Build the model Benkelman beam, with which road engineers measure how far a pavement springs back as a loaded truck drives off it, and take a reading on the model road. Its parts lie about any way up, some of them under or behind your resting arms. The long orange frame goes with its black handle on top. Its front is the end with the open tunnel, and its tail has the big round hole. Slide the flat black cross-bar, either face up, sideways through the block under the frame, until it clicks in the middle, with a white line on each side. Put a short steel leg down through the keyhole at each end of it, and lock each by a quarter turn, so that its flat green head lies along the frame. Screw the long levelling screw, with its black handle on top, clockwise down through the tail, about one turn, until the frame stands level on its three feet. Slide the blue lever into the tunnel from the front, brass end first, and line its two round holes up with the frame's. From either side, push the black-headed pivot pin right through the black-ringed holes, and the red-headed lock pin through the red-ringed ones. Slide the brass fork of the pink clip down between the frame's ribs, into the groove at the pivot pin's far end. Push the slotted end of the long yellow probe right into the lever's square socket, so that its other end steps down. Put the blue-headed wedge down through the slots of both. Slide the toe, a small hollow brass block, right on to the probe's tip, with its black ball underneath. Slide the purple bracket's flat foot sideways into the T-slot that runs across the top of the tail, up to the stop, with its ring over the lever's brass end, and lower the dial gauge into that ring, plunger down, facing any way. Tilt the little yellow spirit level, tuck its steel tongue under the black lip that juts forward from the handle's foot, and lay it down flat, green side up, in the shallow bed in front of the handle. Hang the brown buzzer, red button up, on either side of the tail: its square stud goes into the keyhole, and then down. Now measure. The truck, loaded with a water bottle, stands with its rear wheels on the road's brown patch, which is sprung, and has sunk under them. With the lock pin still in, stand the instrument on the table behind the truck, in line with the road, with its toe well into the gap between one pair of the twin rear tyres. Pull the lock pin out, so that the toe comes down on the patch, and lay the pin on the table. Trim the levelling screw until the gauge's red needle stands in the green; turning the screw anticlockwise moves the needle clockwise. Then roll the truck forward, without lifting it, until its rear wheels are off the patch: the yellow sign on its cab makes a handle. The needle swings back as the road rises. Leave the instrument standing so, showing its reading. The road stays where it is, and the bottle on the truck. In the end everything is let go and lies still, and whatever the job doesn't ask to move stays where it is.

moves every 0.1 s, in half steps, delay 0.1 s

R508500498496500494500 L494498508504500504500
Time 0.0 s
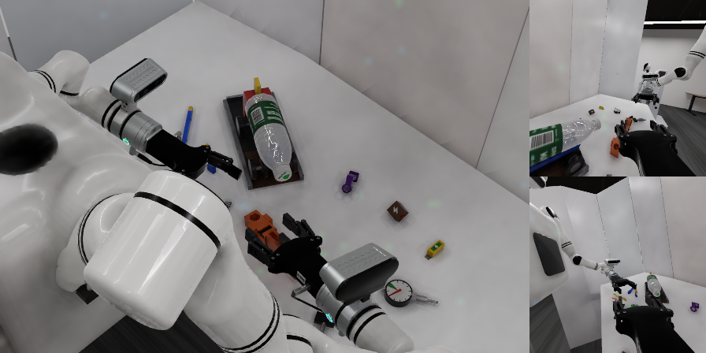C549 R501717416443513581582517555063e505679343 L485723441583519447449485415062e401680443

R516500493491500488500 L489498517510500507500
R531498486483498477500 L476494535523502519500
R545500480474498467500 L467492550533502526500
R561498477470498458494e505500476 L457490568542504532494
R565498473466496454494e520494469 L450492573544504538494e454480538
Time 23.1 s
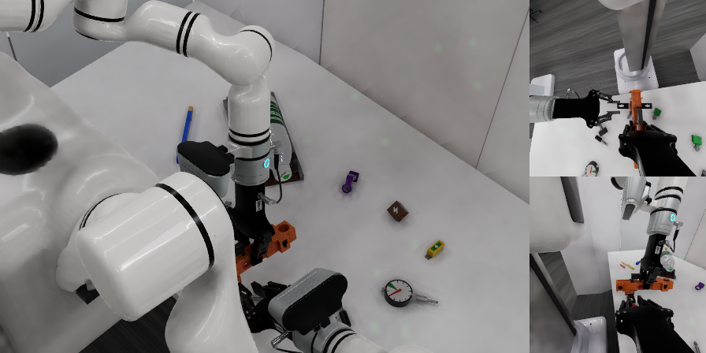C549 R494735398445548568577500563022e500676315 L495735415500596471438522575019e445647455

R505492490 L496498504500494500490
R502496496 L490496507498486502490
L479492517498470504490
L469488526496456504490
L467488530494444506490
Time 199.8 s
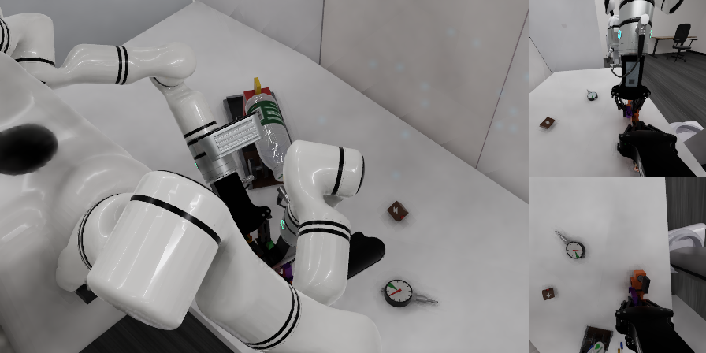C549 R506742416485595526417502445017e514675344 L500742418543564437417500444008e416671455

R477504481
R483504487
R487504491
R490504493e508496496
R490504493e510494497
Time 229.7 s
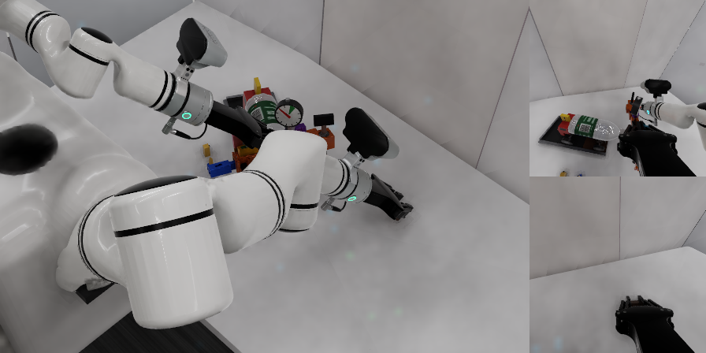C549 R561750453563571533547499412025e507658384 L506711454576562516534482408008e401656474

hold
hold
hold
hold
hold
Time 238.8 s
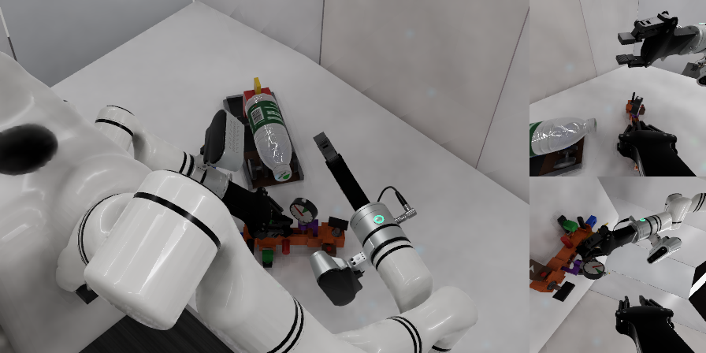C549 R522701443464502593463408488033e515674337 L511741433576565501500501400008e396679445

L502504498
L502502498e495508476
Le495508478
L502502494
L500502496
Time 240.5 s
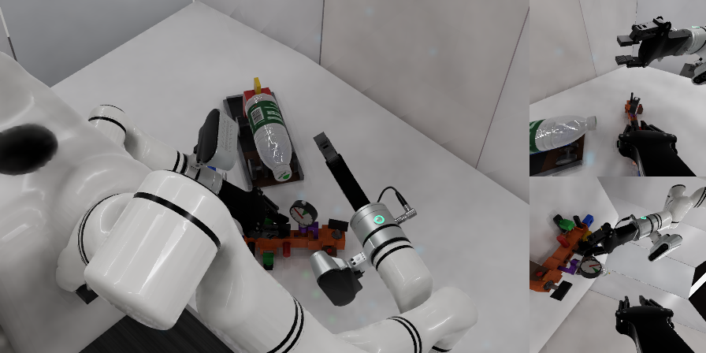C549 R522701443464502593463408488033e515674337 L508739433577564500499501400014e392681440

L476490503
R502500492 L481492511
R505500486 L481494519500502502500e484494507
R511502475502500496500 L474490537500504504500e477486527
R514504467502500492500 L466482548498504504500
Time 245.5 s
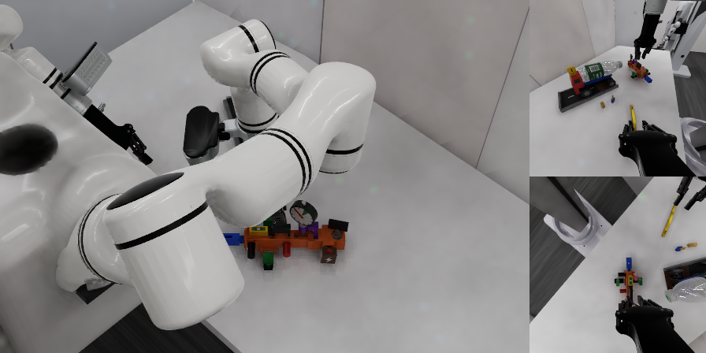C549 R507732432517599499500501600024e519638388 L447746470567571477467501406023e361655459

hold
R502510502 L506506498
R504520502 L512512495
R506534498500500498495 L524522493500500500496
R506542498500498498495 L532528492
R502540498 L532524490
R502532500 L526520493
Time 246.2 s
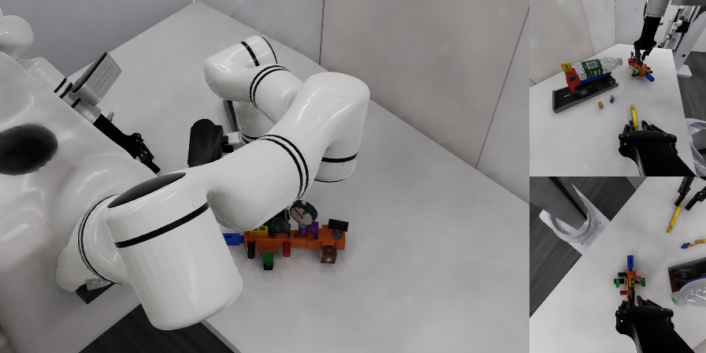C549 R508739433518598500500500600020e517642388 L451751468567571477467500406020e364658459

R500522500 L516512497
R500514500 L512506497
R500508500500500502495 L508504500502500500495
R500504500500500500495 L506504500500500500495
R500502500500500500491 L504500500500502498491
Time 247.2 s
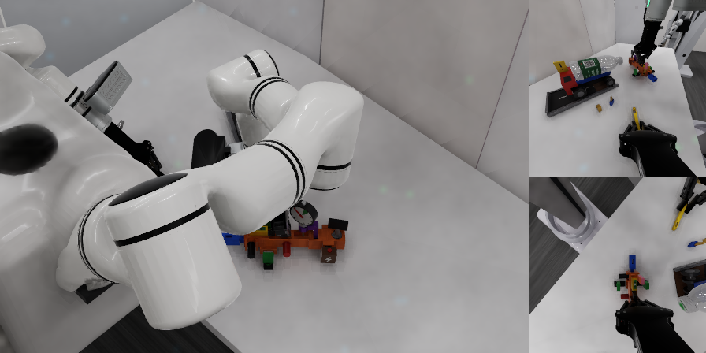C549 R509744433518598500500500600008e516644388 L454753467567571477467501406008e368661459

R500500500500500500493 L500500500500500500493
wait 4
L500492500
L500482500
L498466496
L498454492500498500493
L506472456500486498493
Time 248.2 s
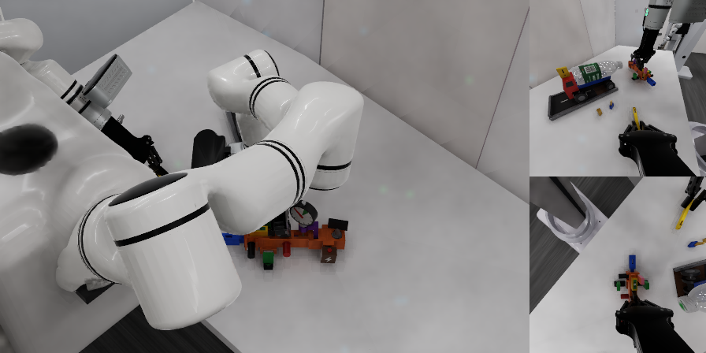C549 R509744433518598500500500600008e516644388 L455748466567570477468500405008e365658459

L512494421502476496493
L516508391500472494493
L523508395500468492493
L525508397497474486493
L519498449504488494493e534504534
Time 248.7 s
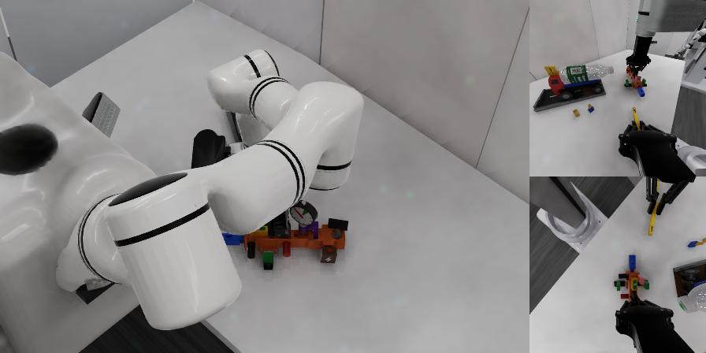C549 R509744433518598500500500600008e516644388 L459748443574567492490499401008e358657453

L521502445500482498493e535524516
L531502474502482500493
L542500466494490498493
L538498496
L524498497e503516484
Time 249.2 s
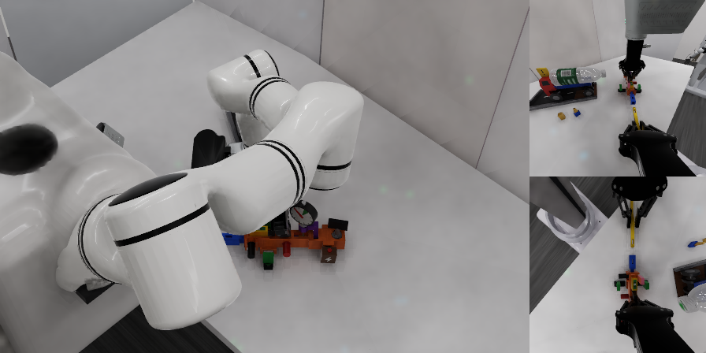C549 R509744433518598500500500600008e516644388 L466748433576565500501500400008e365662455

L510502499e493510480
hold
hold
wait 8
L502500500e491504484
L504500502e493506484
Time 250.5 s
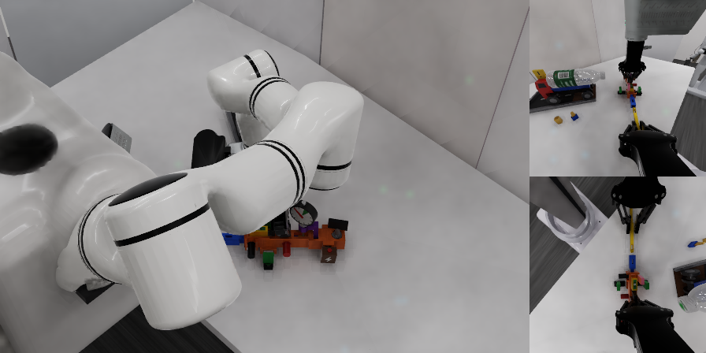C549 R509744433518598500500500600008e516644388 L468748433576565500500500400008e365664453

L506500500
L510500501
L514500501
L516500501
L520498501
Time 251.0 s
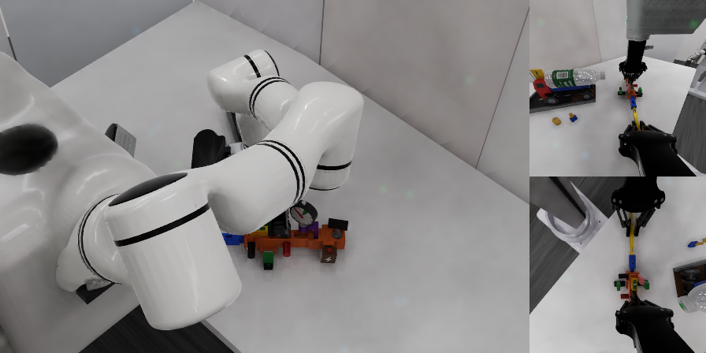C549 R509744433518598500500500600008e516644388 L470748433576565500501499400008e366666452

L524498501e514512497
L528498501e516514495
L526498501
L522498501
L514498501
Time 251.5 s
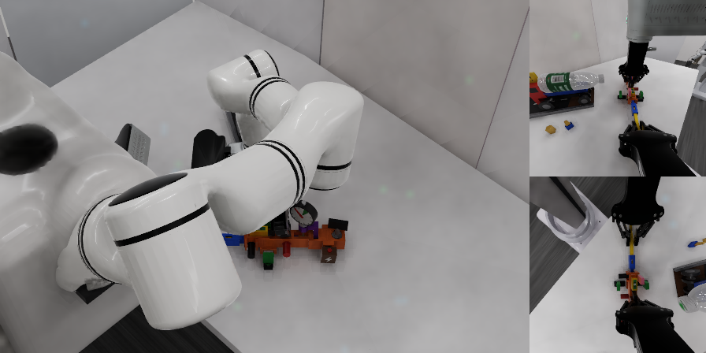C549 R509744433518598500500500600008e516644388 L476748433576565500501499400008e370668453

L508500502
L504500502
Le497504490
Le495504490
hold
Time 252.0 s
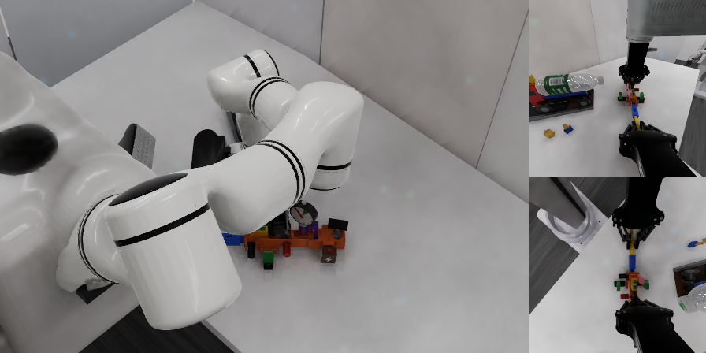C549 R509744433518598500500500600008e516644388 L477748433576565500500500400008e371668453

hold
hold
hold
hold
hold
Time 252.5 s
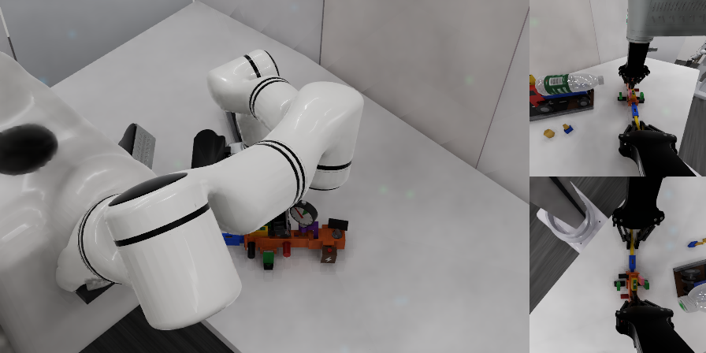C549 R509744433518598500500500600008e516644388 L477748433576565500500500400008e371668452

hold
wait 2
L500500500502500500514
hold
L500498500
L498498500500500500495
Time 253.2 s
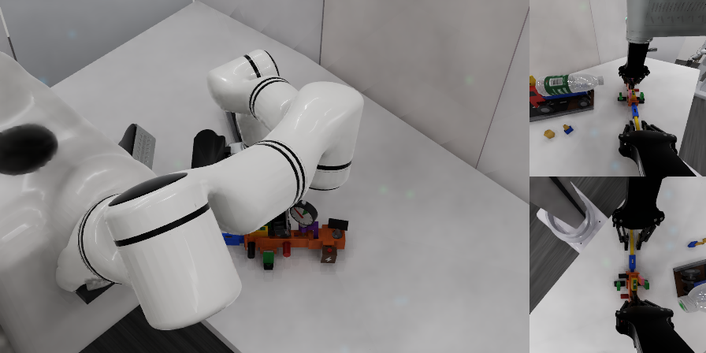C549 R509744433518598500500500600008e516644388 L477748433576565501501500400019e371669452

L492496498500500500493
L488492499500500500495
L478482499
L466474500
L468480502e463482490
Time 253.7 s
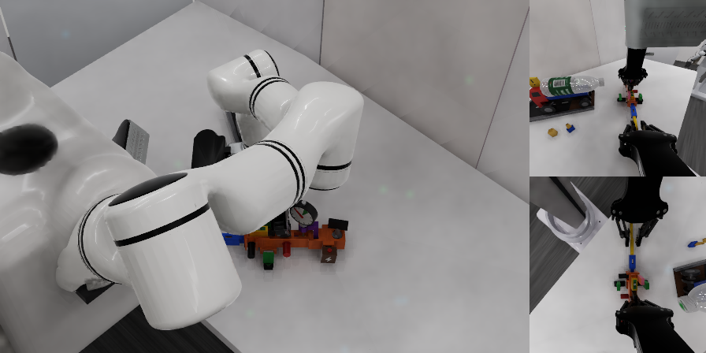C549 R509744433518598500500500600008e516644388 L475745433577564500501500400014e368666453

L476488503e471488487
L487494521500506506500
L494496538505516510500
L498496580511532517500
L499494604513542523500
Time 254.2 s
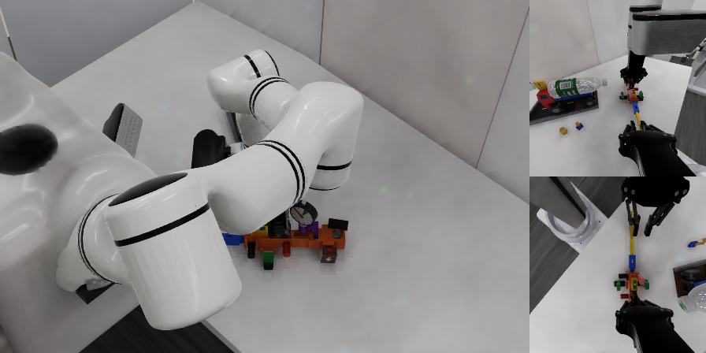C549 R509744433518598500500500600008e516644388 L471742437573569495492501400014e370657461

L503490634517548523506
L503488630513550523506
L507484632511550519506
L510482624509552518500
L499498598507552518500
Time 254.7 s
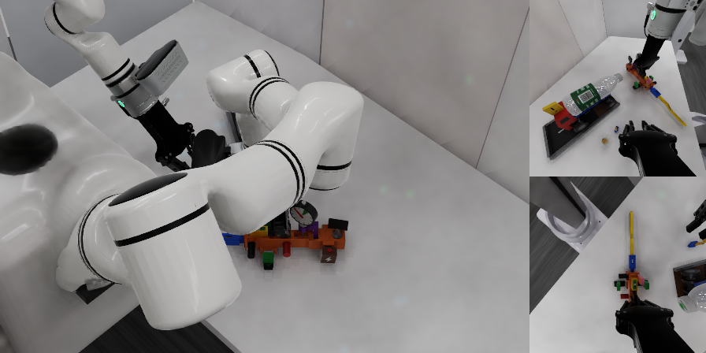C549 R509744433518598500500500600008e516644388 L470741468551583475451504413020e397630483

L506504576501544514500
L511518525496526508500e557566479
L515528485496508502500e523554481
L501524476
L496510498
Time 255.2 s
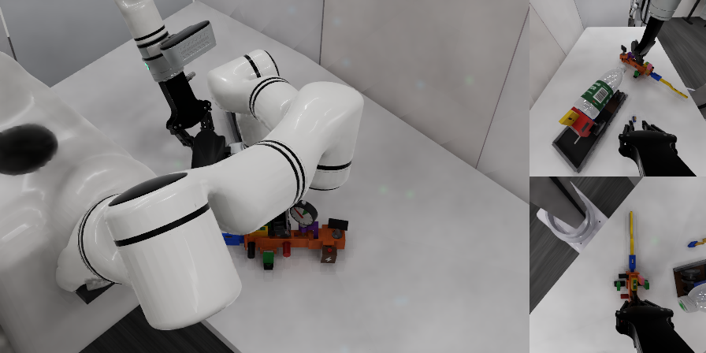C549 R509744433518598500500500600008e516644388 L472744480537586465431501428021e412639480

L500500506
L500500502
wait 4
L504510498
L506518494
L511530485
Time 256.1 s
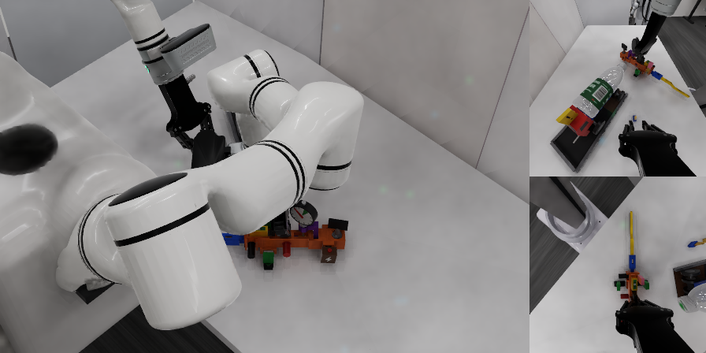C549 R509744433518598500500500600008e516644388 L472745480537587466431501427021e412641479

L515538483
L515534481
L511528481
L507518488e507532482
L505512490e501524486
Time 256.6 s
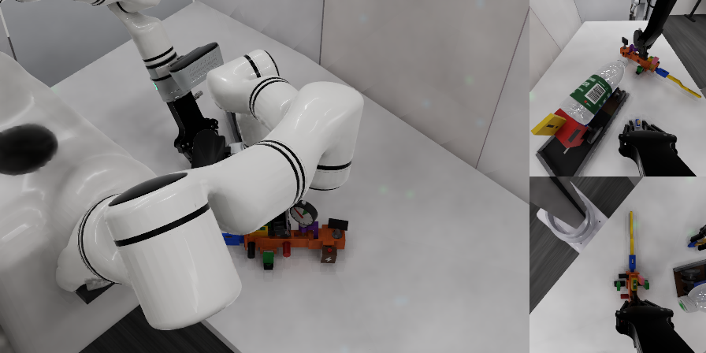C549 R509744433518598500500500600008e516644388 L476752478537586466431501427021e417647476

L496510496500502502493
L498506496500502502493
L502502496500502500490
L502502496500500500494
L500502498500500500487
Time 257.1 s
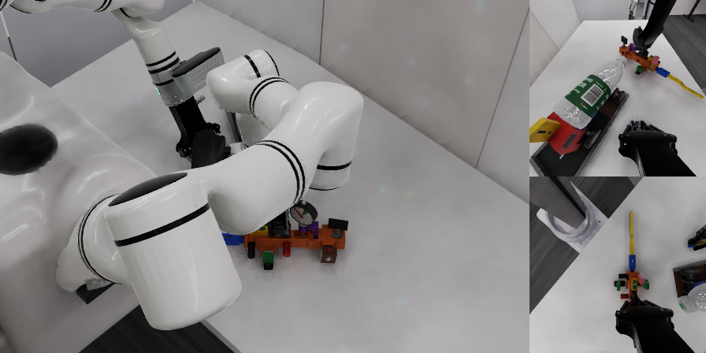C549 R509744433518598500500500600008e516644388 L476754477537587466431501428011e417650474

L500502500500500500490
L498502502500500500493
L498502500500500500493
L500502500500500500493
hold
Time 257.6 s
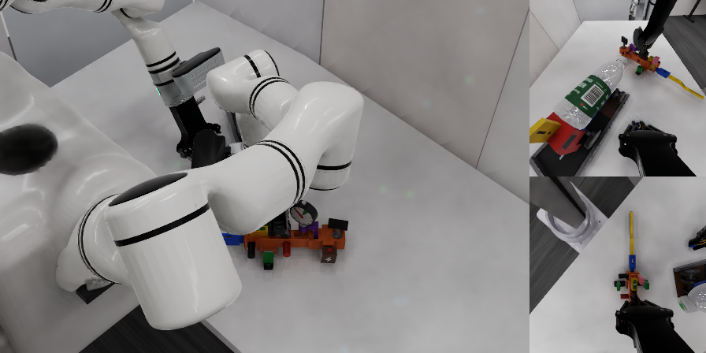C549 R509744433518598500500500600008e516644388 L476754477537586466431501427007e417650474

hold
hold
hold
R500494500 L498494500
R500486500 L498486500
R502470500500498500493 L500468500502504498493
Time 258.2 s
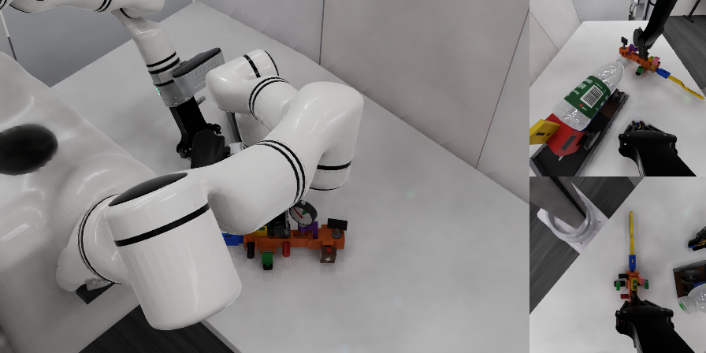C549 R508743432517598500499500600008e517644387 L476753476537586466431500428007e416649475

R508456500 L500456500504508496493
R518452493502484498493 L503462490513528481493
R527456485502468498493 L507474482522546469493
R541466472500456498493 L506488466528558462493
R548474465500448498493 L510496461532566456493e446530493
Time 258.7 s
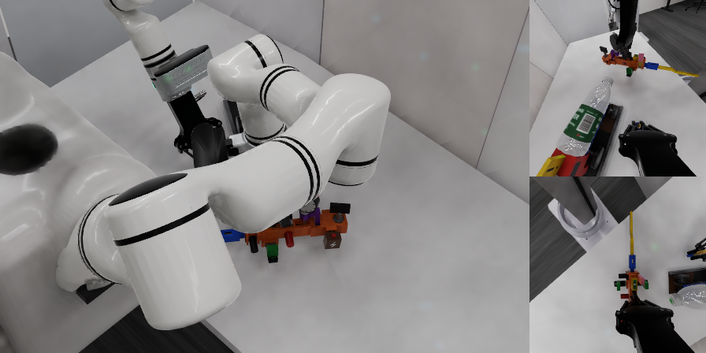C549 R510734430517599504481500598008e523639384 L478746471541584465416521450007e407644479

R546478466500450500493 L510500457534568454493e447544485
R542478470500454500493 L507504452534566454493
R533484478500468500493 L509504447536564454493
R523490487502482500493e519498471 L511502449538562452493
R510494495502492500493e509504484 L511502449540562452493
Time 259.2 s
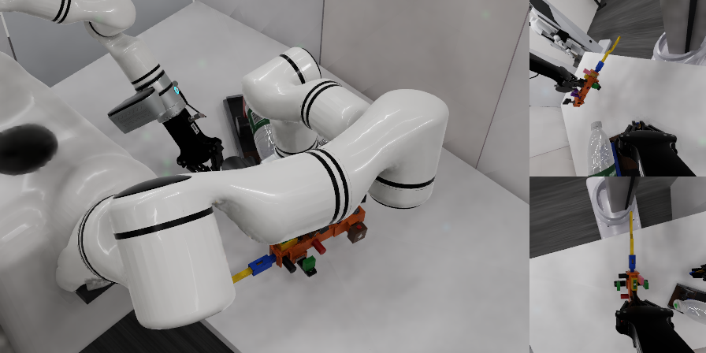C549 R518730423514599509445501584008e534634373 L481746462552577463421560513007e396651476

R506496500 L511502451542560452493
R504496502 L511500449544556452493
R504498502 L511500447544554452493
R504498502 L513500447547554449493
R504498502 L513500447547552449493
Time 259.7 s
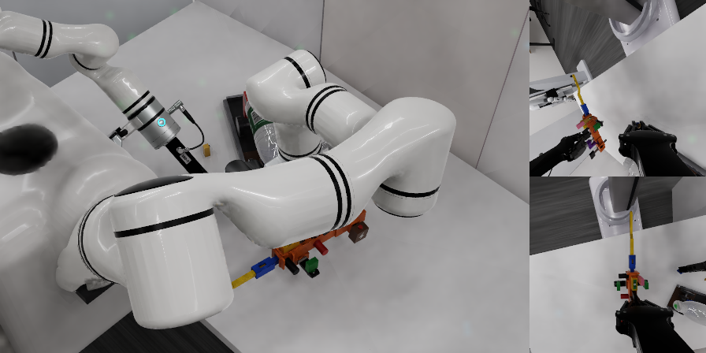C549 R519729422514599510442500582008e535634371 L484746448564565460485562577007e388663467

R504498502 L513500445550550451493
R504498500 L513500447549548449493
L511504451546542454493e499546436
L510510457540536460493e507540440
L506520468525524475493
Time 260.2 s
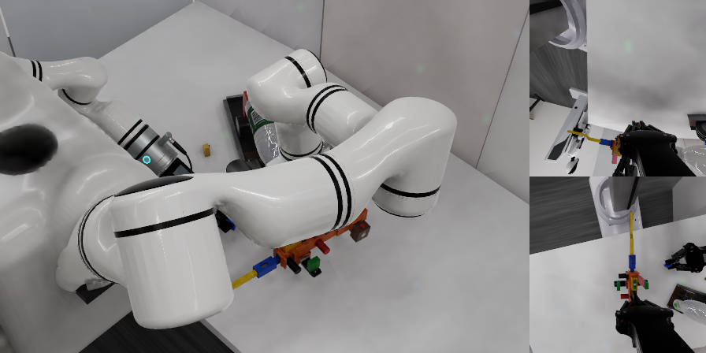C549 R519729422514599510442500581008e535634371 L487747437573554458544512589007e385673454

L505528480509510487493
L503522490502502494493
L504512494
L504508498
L502508500
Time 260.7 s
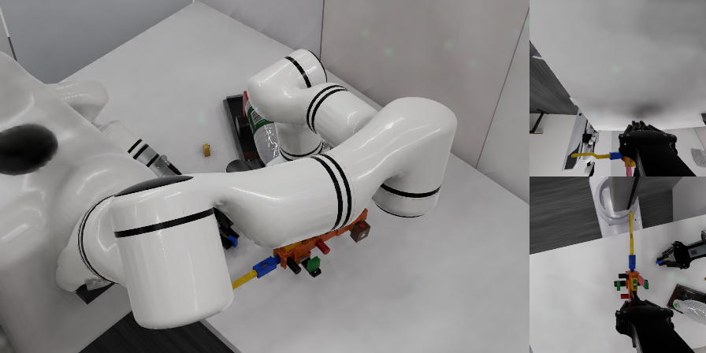C549 R519729422514599510442500581008e535634371 L487752434574551457551500586007e389678448

L502506500
L502504500
hold
hold
hold
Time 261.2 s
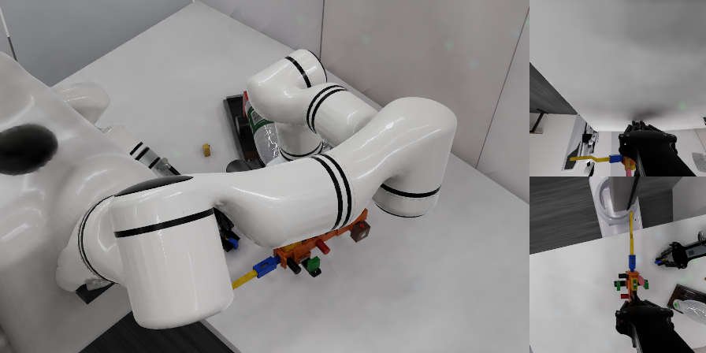C549 R519729422514599510442500581008e535634371 L488754434574551456551500586007e391678448

hold
L500498500500500500514
hold
hold
L496500502500500502495
L492496504500500502494
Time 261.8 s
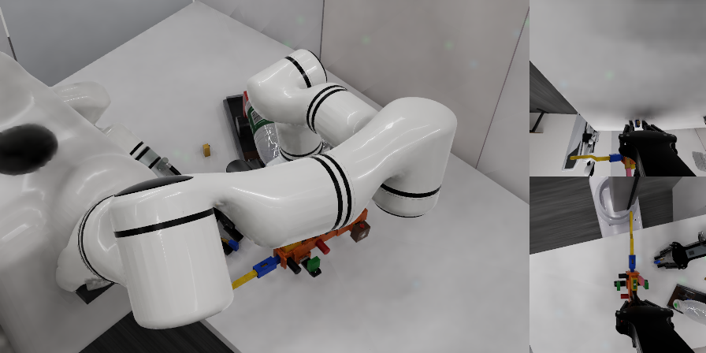C549 R519729422514599510442500581008e535634371 L488753434574551456551500586019e390678448

L490494507
L479488513
L467480518
L469484516
L479488511
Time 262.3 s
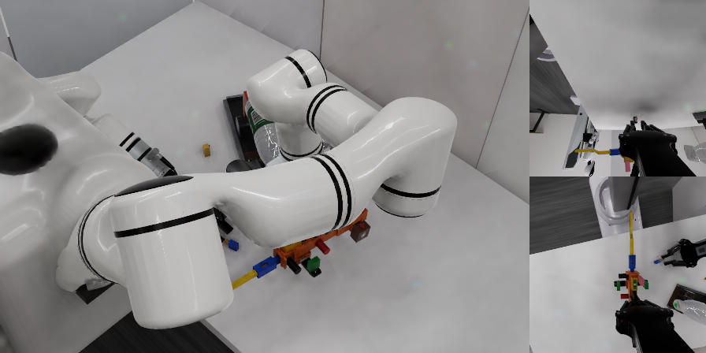C549 R519729422514599510442500581008e535634371 L483750437574551456551500586015e386676449

L490492505
L496498502
hold
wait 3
R502500498500496500493 L502498498504500508500
R506500496500490500493 L506496496509500516500
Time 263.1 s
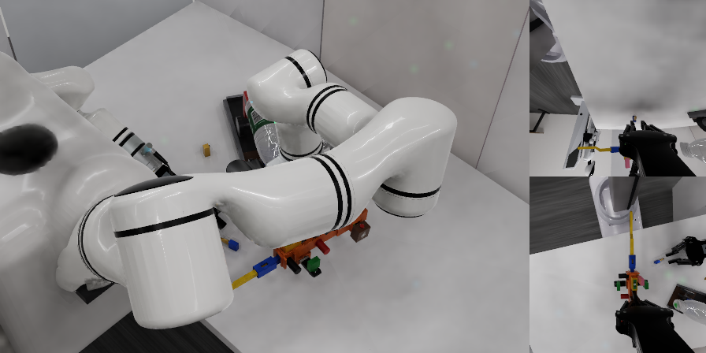C549 R520729422514599510442500581008e536634370 L481749437573552456551501586015e384675451

R513500487500478500493 L506496498519502527500
R511500489500484500493 L504498502517502523500
R515502483500482500493 L508492504523506521500
R506500492500484500493 L504498504517502521500
R521502479498472500493 L516486497523508525504
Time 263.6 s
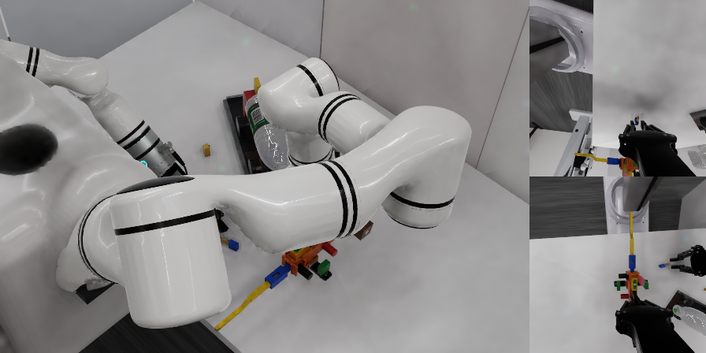C549 R522729420512598512430500571008e538633366 L483749435560571463549504587015e385668461

R513500487500476500493 L508496504519502523500
R527500475500472500493 L518488499528508529500e585494518
R523500475500454502493 L514492493530504546500e635490507
R536502464498456500493 L529480482535506548500
R523500475500470500493 L525482483533506548505
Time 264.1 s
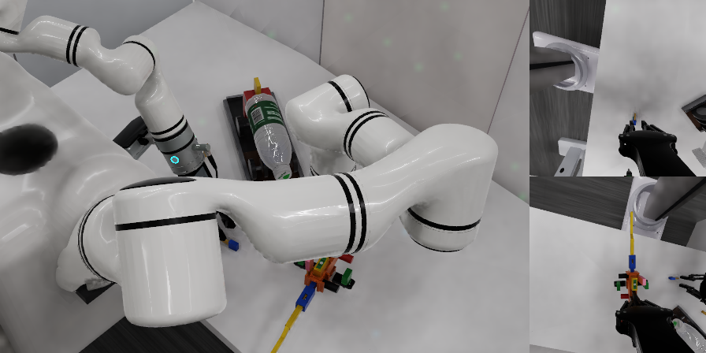C549 R528729415508599515410500544008e542631358 L484747436532593481548502588018e407662467

R513500485500484500493e507504472 L523484485531506548505
R502500494500492502493e501508486 L517486481522506535500
L513490479513504523500
L504496492507500512500
L504496494
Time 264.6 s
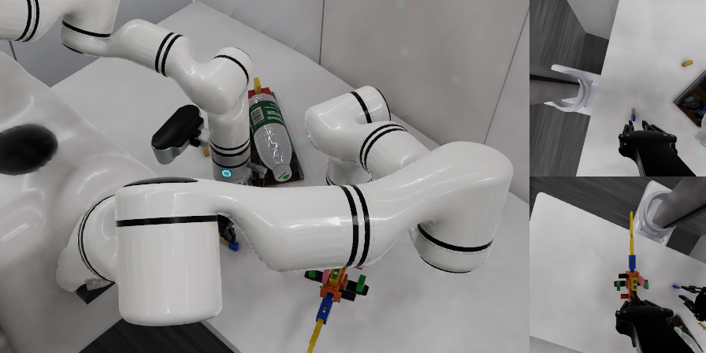C549 R530729412506599516406500534008e543630352 L488745434500600499550500587022e440654456

hold
hold
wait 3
L498510500
L498520500
L498534498
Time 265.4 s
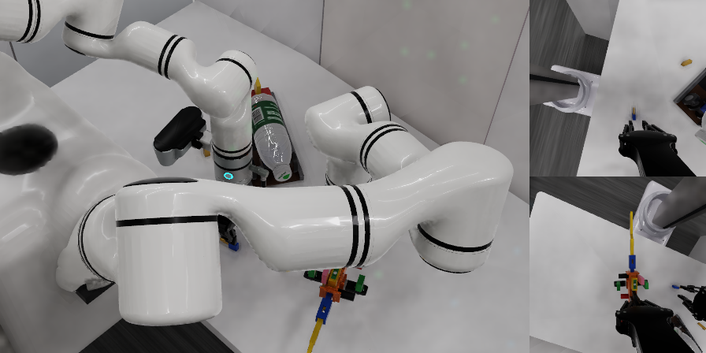C549 R530729412506599516406500534008e543630352 L488745433500600500550500587022e441654454

L500542498
L498538498
L500532498e506498494
L500522500e508492498
L504510502
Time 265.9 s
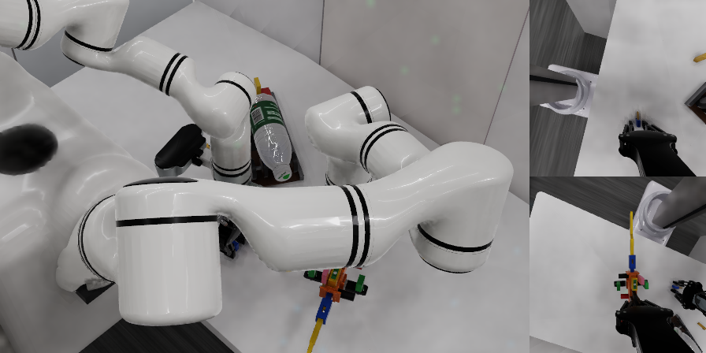C549 R530729412506599516406500534008e543630352 L488754433499600500550500587022e441656452

L502506504500500500492
L502504500500502500492
L502502498500502500489
L502504500500500500493
L500502500500500500487e506488504
